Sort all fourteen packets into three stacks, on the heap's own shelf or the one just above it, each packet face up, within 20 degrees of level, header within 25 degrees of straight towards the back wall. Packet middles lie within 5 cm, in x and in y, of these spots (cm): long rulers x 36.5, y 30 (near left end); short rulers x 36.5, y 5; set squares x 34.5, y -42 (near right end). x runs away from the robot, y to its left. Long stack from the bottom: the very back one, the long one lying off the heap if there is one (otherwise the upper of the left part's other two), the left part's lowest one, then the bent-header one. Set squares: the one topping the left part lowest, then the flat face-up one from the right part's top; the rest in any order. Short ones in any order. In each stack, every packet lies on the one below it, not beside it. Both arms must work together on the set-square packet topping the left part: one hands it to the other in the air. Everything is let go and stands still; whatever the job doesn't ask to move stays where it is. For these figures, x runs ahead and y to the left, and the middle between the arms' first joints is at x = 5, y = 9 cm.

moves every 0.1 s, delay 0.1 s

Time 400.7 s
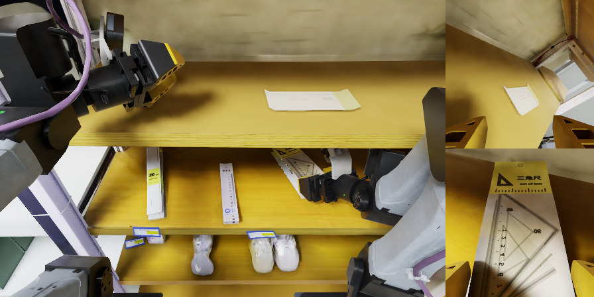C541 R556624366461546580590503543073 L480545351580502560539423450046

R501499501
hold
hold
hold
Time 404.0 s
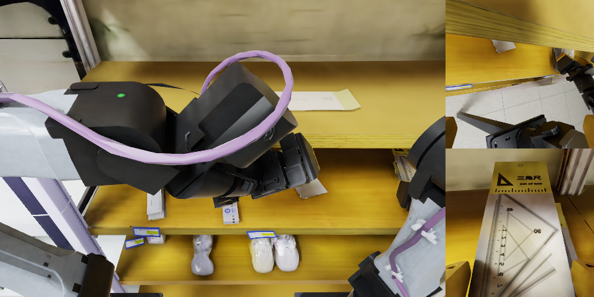C541 R611612347513535593599498486073 L518573318557562554579441485093

R518508492496504503500 L513541500501489510500
R514507495496503503500 L509533502502491508500
R511509497496501503500 L507531504502491507500
R512511497495501503500 L506532506503490507500
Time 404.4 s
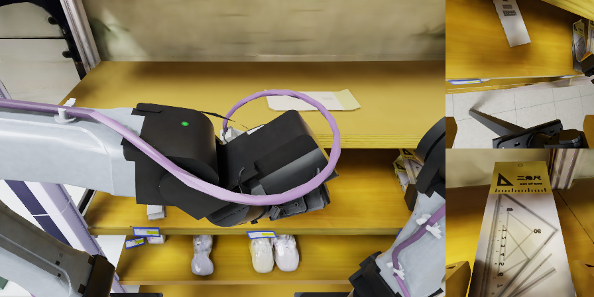C541 R615613345517536592598499482073 L522584317547568557585449491093

R515514496495502504500 L509540505503489509500
R512514497495502504500 L509545508502489512500
R510513498495501503500 L507544512502488512500
R509513498495501503500 L506541515502487512500
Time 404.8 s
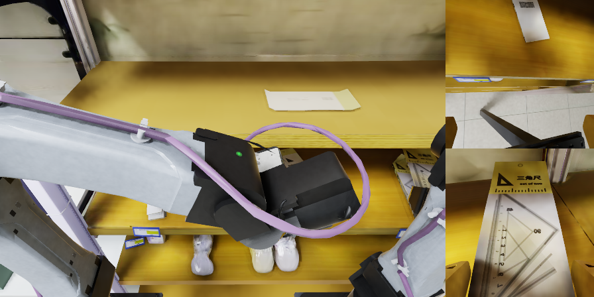C541 R618615344517538591598501481073 L525597318534573559591459498093

R508511498495501502500 L505524513503490507500
R506509498495501502500 L506518521502488507500
R504508499496501502500 L506517530502486509500
R505507499496501502500 L506519533502486511500
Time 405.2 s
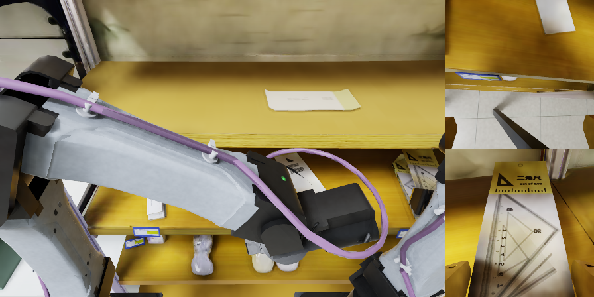C541 R619617344517539590598501481073 L529608320523577560594467506093

R505511499495501502500 L504520535503487516500
R505515499493501503500 L503516536503488518500
R503517498493501503500 L505512538504488519500
R501518499492501503500 L506508537507489520500
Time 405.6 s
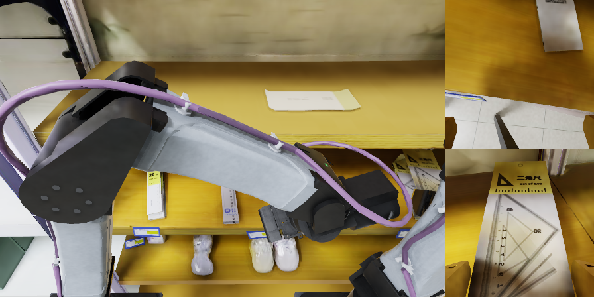C541 R620618344517542589598501481073 L537613330510579561595474517093

R500519499492500502500 L507505535510490522500
R501517499493500502500 L502503528511492521500
R500515500495500502500 L503502527513493521500
R500512501496500501500 L503502527515494523500
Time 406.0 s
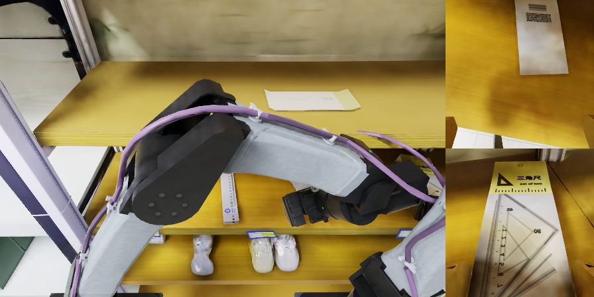C541 R620622343518546587598502479073 L547614339499575566596482523093

R500509502497499501500 L499502523513495520500
R500509502 L498506523514495520500
R500509502 L497508523515495521500
R500508503 L498506521514496518500
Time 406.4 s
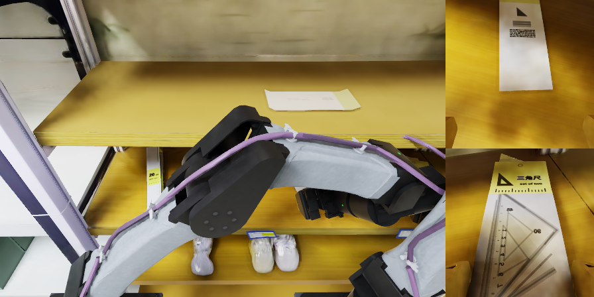C541 R620624342517548586598504479073 L555615345490567573596487524093

R501505503 L492512520512496518500
R500505502 L486514519510496519500
R499505502 L490512519510497516500
R499504502 L486514518508497516500
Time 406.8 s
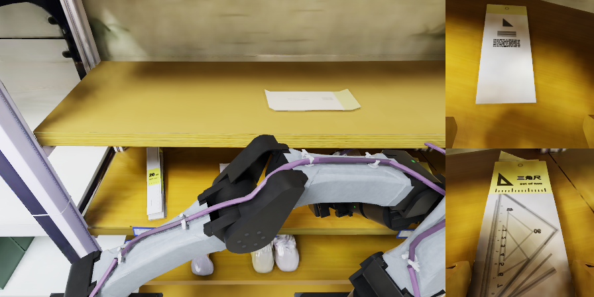C541 R620625343517548586598503479073 L561618350486560579596490526093

R499505502 L483514515506497516500
R500504502 L483512514506497514500
R500503501 L483511513505497513500
R500503500 L482510510504498513500
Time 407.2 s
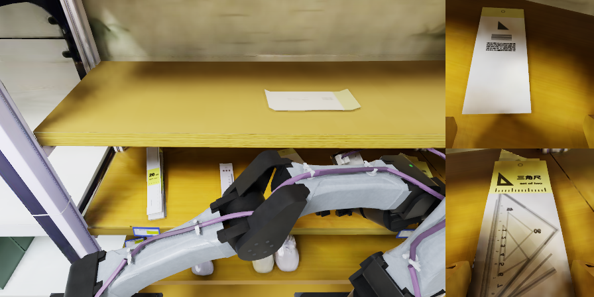C541 R620625343517548586598502480073 L562621353482557580596492527093

R499503499 L483510510504498512500
R499503499 L483511510504498513500
R499503499 L484513511504498513500
R499503499 L484514510504498513500
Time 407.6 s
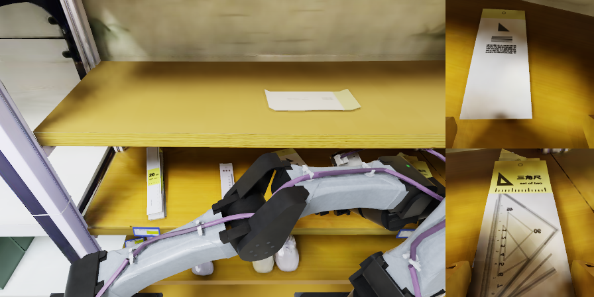C541 R621625343517548586598501480073 L562622355482556581596491528093

R499502499 L481511508503498513500
R499502499 L481507506503498513500
R499502499 L482505506503498512500
R499502499 L482505506503499512500
